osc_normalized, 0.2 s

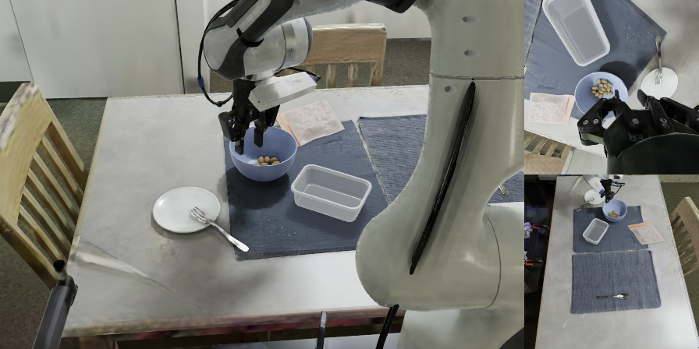R 555 214 123, -4 5 -100, -56 83 6, 46. Camera -404 261 837, 77 -6 -64, -8 -100 0

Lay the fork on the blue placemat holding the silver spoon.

[-0.308, 0.258, 0.022, -0.036, -0.014, 0.145, -0.05]
